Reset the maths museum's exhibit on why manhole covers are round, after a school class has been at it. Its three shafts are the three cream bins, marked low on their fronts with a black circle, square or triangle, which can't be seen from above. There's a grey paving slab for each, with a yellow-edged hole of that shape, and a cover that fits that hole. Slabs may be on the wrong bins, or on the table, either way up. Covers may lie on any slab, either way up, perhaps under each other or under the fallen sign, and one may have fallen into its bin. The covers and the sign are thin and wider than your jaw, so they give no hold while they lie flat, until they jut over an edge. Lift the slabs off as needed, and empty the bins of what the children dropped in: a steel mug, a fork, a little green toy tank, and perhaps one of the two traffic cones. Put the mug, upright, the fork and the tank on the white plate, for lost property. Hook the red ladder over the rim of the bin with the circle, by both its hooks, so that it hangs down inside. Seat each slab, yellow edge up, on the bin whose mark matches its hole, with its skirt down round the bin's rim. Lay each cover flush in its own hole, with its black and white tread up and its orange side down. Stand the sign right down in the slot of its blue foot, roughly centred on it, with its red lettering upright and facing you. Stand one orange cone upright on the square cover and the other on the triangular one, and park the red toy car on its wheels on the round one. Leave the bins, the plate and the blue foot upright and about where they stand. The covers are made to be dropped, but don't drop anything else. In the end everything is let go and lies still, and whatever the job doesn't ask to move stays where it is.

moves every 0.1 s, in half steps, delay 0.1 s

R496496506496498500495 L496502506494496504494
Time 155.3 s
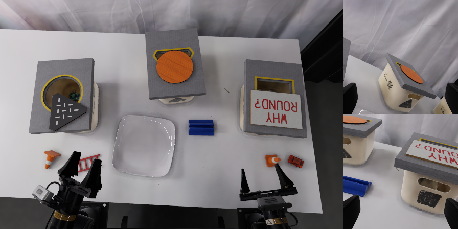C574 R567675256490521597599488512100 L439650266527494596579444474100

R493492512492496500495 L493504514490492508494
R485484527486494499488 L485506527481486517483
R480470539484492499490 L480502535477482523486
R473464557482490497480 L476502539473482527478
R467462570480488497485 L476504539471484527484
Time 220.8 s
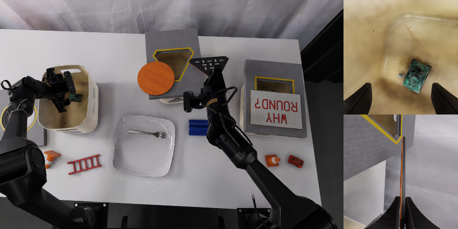C574 R532654328502545589499411545005 L396697334506593537524535409067

L503524488490500496500
L503522488490500496500
L504518490492500496500
L504516490492498496500
L504516492492498496500
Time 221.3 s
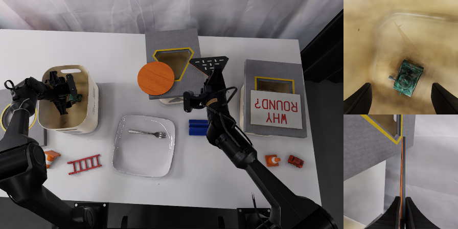C574 R532654328502545589499411545005 L396701332507594532524530408067

L502512492494498498500
L502506496
hold
hold
hold
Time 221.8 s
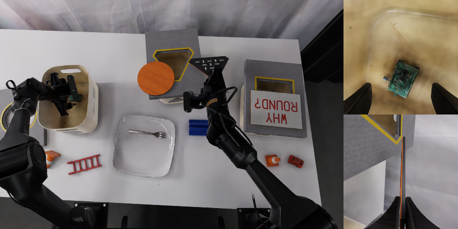C574 R532654328502545589499411545005 L396702331507595530525528407067

hold
hold
hold
hold
hold
hold
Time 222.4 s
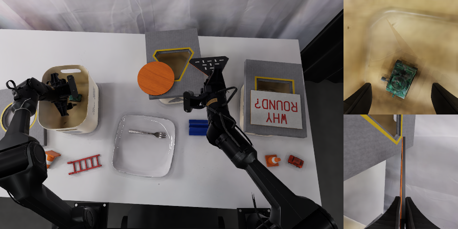C574 R532654328502545589499411545005 L396703331508595529525527407067

hold
L502512506500502500500
L502522508
L502522508
L502520510
L503516512
L503516514
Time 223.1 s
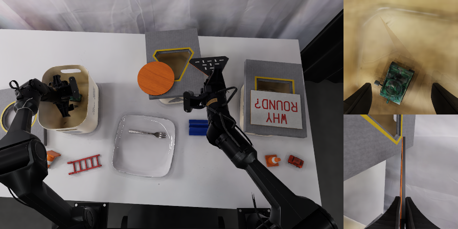C574 R532654328502545589499411545005 L396707330509596527526524406067

L505516516
L505516516
L505514516
L505510514
L505504514
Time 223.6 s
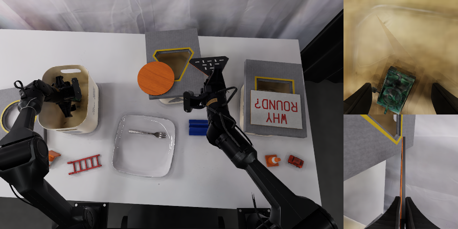C574 R532654328502545589499411545005 L397711331508596526525523406067

L503500512506502500500
L503500512
L503500512
L502500510
L502500510
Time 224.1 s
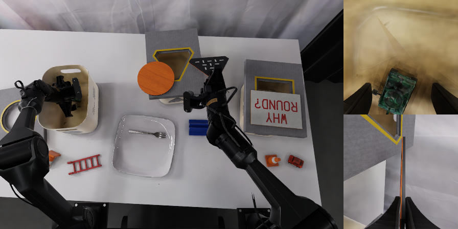C574 R532654328502545589499411545005 L397711332509596527525524406067

L502500508
L502502504
hold
hold
hold
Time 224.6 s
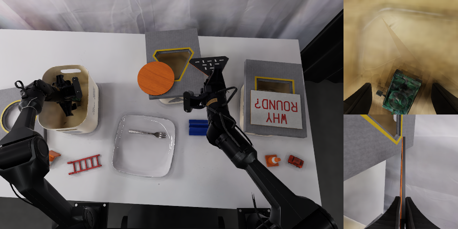C574 R532654328502545589499411545005 L397711333509595529525526407067

hold
L502504498498500500484
L502506498498500500484
L500506498498500500460
L498502498500500500460
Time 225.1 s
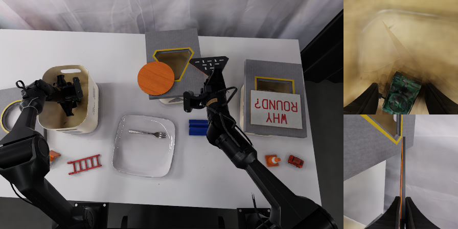C574 R532654328502545589499411545005 L398711333509595529524526407039

L498500498500500500462
L498500496500500500469
L498500496500500500469
L498500496500498500469
L498500496
hold
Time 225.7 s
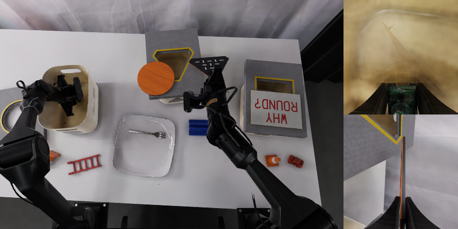C574 R532654328502545589499411545005 L398711333509595529524527407033

hold
hold
L500480498
L500462498
L498430506506500502490
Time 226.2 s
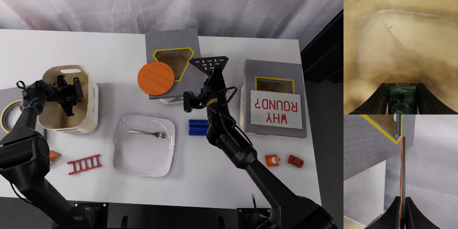C574 R532654328502545589499411545005 L398711333509595529525526407033

L495400518516500503490
L488378535528500507490
L484368543537498510490
L482368549541498510490
L483368553545498512490
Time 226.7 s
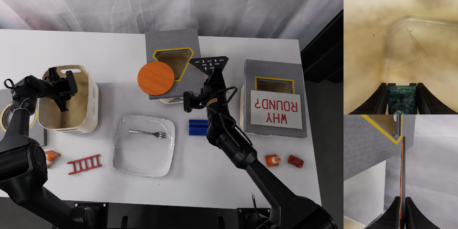C574 R532654328502545589499411545005 L397693337505591542524539411033

L477376565545496512490
L473384571545496512490
L475396565535496510490
L479402553526498507490
L509406516510502506490
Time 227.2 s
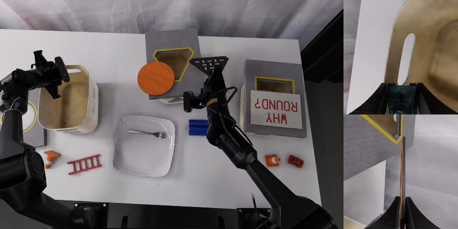C574 R532654328502545589499411545005 L393675349499579562521561423033

L537416478496508506490
L558442451486514507490
L571456445484518509490
L573470444486518507490
L552484455488512505490
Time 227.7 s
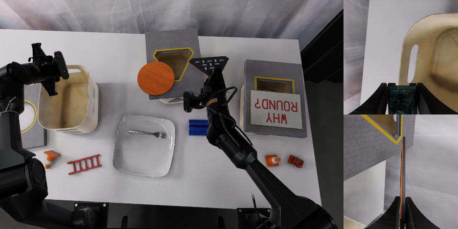C574 R532654328502545589499411545005 L403666342501583556512556418033

L552490453488512505490
L556492449488514505490
L565494443486516505490
L552492455490512504490
L550496456488514505490
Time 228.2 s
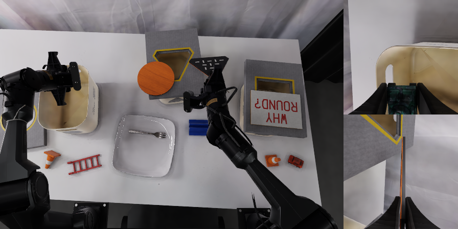C574 R532654328502545589499411545005 L414666332504588548503548412033

L554500449488514505490
L563504441486518505490
L548500454490514502490
L546502454488514503490
L550506448488514503490
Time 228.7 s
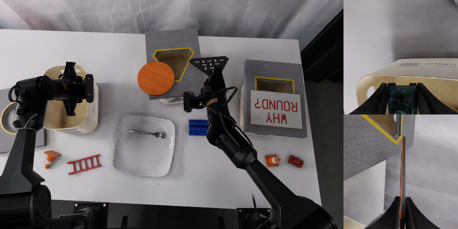C574 R532654328502545589499411545005 L424669323507591540493540409033

L559510437486518503490
L546506452490514502490
L542508452488512503490
L544514448488514503490
L551522437484516503490
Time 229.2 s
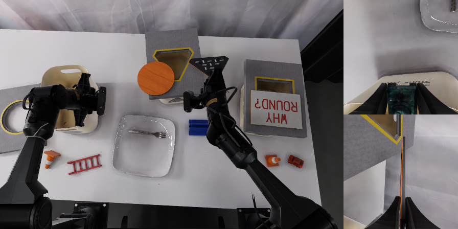C574 R532654328502545589499411545005 L435673312510595531483532407033

L538514450488514503490
L536518450488512503490
L535524446488514503490
L543532438484516501490
L532522454488512501490
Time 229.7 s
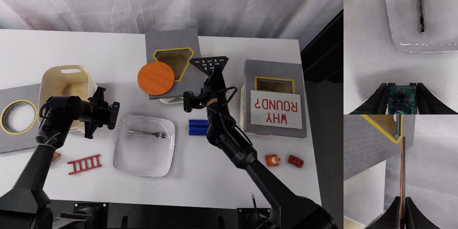C574 R532654328502545589499411545005 L443680301512597519473522406033

L532522454488512501490
L536528450488514501490
L543536440486516499490
L534526456490512498490
L534528460492512498490
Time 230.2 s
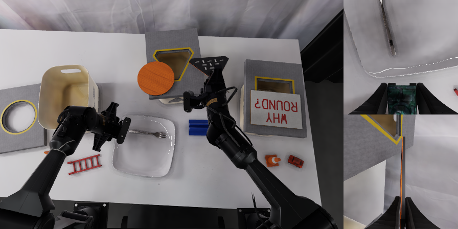C574 R532654328502545589499411545005 L449688289512599506465510407033

L536532458492512496490
L542542450488514497490
L532532462490512496490
L529538469492510498490
L525544473492508498490
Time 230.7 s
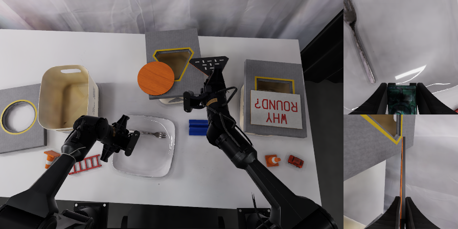C574 R532654328502545589499411545005 L455695280514599499458504409033

L523546473492508498490
L521540477494508498490
L517530485496506498490
L514526491
L510522498
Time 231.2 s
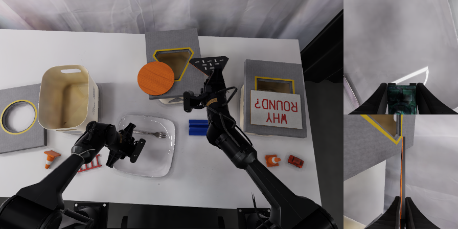C574 R532654328502545589499411545005 L458703276514599494455501411033

L508522500
L506520500
L506518500
L506518500
L506518502
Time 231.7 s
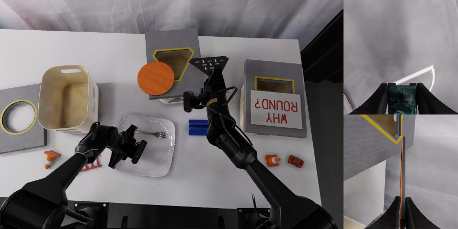C574 R532654328502545589499411545005 L459707275514599494455501411033

L506512502
L506506502
L506502500
L504500500
L504500500
